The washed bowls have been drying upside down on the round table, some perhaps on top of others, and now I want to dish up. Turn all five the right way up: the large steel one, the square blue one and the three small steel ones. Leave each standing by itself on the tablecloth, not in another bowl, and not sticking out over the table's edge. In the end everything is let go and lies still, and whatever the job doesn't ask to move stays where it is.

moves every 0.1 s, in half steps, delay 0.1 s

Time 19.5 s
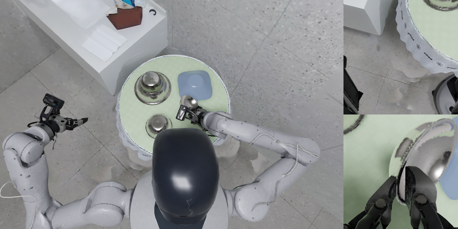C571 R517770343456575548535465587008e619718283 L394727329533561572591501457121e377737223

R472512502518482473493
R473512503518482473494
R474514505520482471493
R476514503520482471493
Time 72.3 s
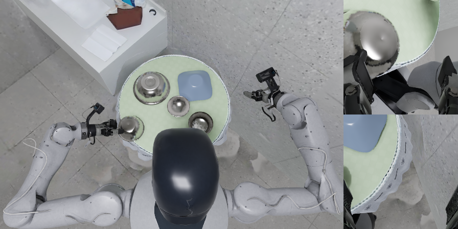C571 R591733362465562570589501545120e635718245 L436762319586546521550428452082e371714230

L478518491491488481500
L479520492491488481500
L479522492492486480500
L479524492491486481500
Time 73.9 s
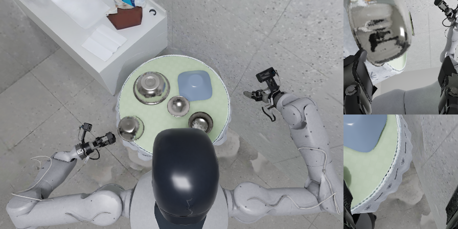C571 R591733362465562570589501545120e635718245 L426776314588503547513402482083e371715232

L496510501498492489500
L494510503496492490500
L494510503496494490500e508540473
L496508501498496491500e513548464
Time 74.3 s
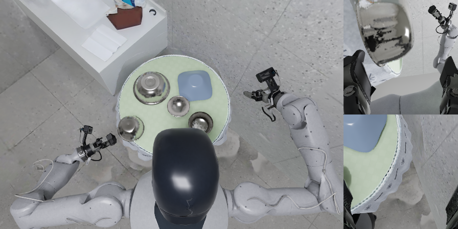C571 R591733362465562570589501545120e635718245 L425779313586498551506401486087e372720230

L496504504500494492500
L496508504499494493500
L496510501498494491500e518544467
L497510500498494491500e523552460
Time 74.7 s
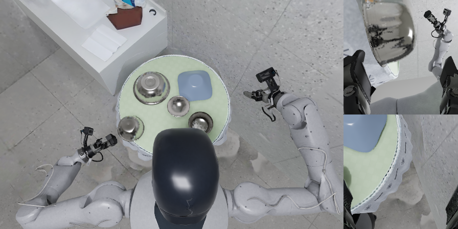C571 R591733362465562570589501545120e635718245 L425780313585494553501401488087e374727225

L496506504500492492500
L494506505499494493500
L496510501496494493500e524542473
L497510500496494493500e530548467
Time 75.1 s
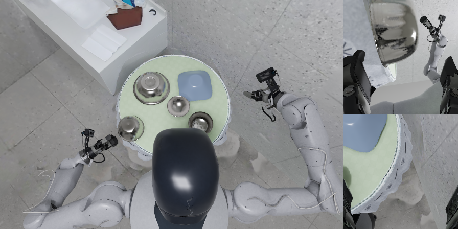C571 R591733362465562570589501545120e635718245 L425782313582490556495401490087e377735220

L496502504502494496500
L496498504
L496498504
hold
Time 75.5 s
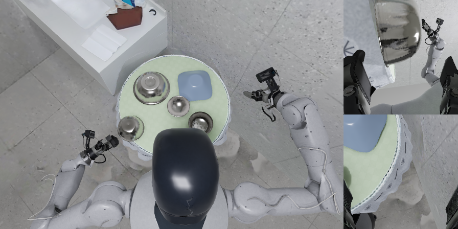C571 R591733362465562570589501545120e635718245 L425783313581489558493401490087e380740216

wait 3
L510502508
L521502514
L526502514
L526500514e520534492
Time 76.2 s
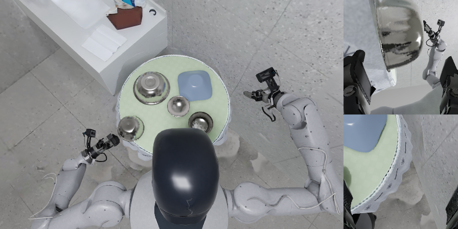C571 R591733362465562570589501545120e635718245 L426783315580489559494401490087e381741217

L526500514e523536490
L522494515
L525496515
L529500514
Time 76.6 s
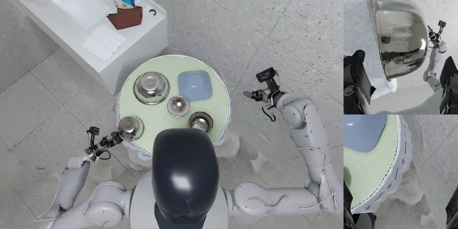C571 R591733362465562570589501545120e635718245 L431784319580489559494401490087e384746216

L528498513
L517486506
L507476502e502498490
L503464500499502501493e498488486
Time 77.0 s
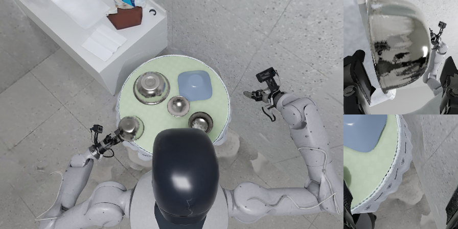C571 R591733362465562570589501545120e635718245 L435782321580489559493401490087e384747217

L504454499499500501493
L513446505499500501479
L522442509497502500482
L532446514499502501472
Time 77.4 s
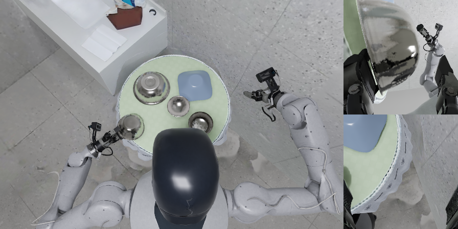C571 R591733362465562570589501545120e635718245 L436773322580490559494401491070e383744215

L537454517499502501481
L533468516499502501477
L529478514500502500486
L525484512500502500492
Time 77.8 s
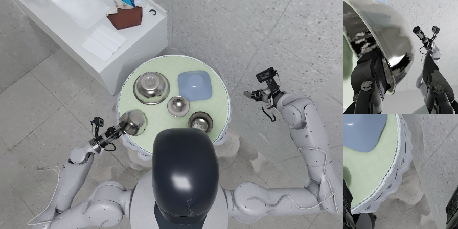C571 R591733362465562570589501545120e635718245 L442765326580491560494400493040e381741216

L520490507
L515498505496500504481
L515506505491500508481
L517506504492502510472
